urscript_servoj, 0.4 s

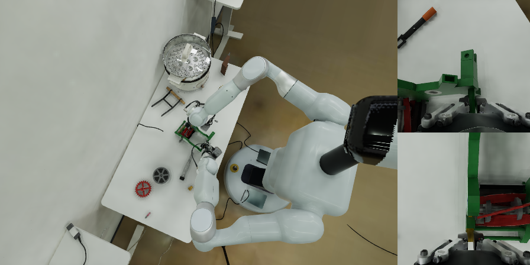R joints 25 71 -91 72 -20 8 -52, 596 -102 55, 27 -8 -96, 28 96 0, 10. L joints -24 -62 105 -96 -40 8 2, 436 -35 37, 20 -57 -80, -88 25 -40, 10. Camera 390 213 1336, 9 -21 -97, -93 -37 0
servoj([0.4345, 1.2459, -1.5924, 1.2569, -0.3519, 0.1373, -0.9119]) # right
rq_move(227) # right
servoj([-0.4183, -1.0795, 1.8282, -1.6718, -0.6913, 0.1365, 0.0412]) # left
rq_move(226) # left

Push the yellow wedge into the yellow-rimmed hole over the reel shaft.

servoj([0.4320, 1.2418, -1.5897, 1.2687, -0.3495, 0.1331, -0.9098]) # right
rq_move(180) # right
servoj([-0.4188, -1.0796, 1.8283, -1.6679, -0.6915, 0.1336, 0.0423]) # left
rq_move(179) # left
